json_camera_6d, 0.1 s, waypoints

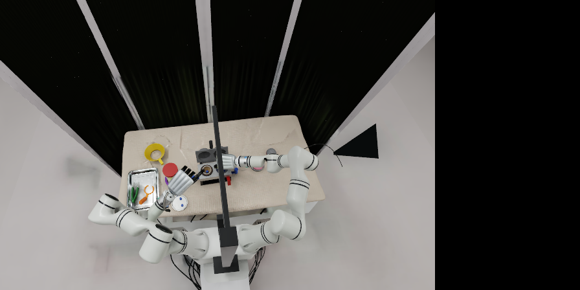R 36 105 1321, -5 30 95, -99 12 -9, 58, tips -19 82 130, -34 129 151, -43 76 115, -55 77 96, -72 81 90. L -84 135 1063, 79 -18 59, 42 -55 -72, 79, tips 14 73 136, 29 137 154, 28 82 89, 43 83 79, 60 85 70. Camera 1340, -2 -51 -86
{"right": {"position": [0.036, 0.105, 1.321], "rotation": [0.145, 0.945, -0.294, -0.988, 0.125, -0.087], "gripper": 0.058, "thumb": [-0.019, 0.082, 0.130], "index": [-0.034, 0.129, 0.151], "middle": [-0.043, 0.076, 0.115], "ring": [-0.055, 0.077, 0.096], "little": [-0.072, 0.081, 0.090]}, "left": {"position": [-0.084, 0.135, 1.063], "rotation": [-0.454, -0.817, 0.356, 0.418, -0.548, -0.725], "gripper": 0.079, "thumb": [0.014, 0.073, 0.136], "index": [0.029, 0.137, 0.154], "middle": [0.028, 0.082, 0.089], "ring": [0.043, 0.083, 0.079], "little": [0.060, 0.085, 0.070]}}

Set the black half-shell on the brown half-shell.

{"right": {"position": [-0.055, 0.130, 1.310], "rotation": [0.334, 0.925, -0.183, -0.938, 0.307, -0.160], "gripper": 0.038, "thumb": [-0.019, 0.081, 0.131], "index": [-0.034, 0.129, 0.151], "middle": [-0.043, 0.076, 0.115], "ring": [-0.055, 0.077, 0.096], "little": [-0.072, 0.081, 0.090]}, "left": {"position": [-0.084, 0.135, 1.063], "rotation": [-0.454, -0.817, 0.355, 0.419, -0.548, -0.724], "gripper": 0.085, "thumb": [0.014, 0.074, 0.136], "index": [0.029, 0.136, 0.155], "middle": [0.028, 0.082, 0.089], "ring": [0.043, 0.083, 0.079], "little": [0.060, 0.085, 0.070]}}
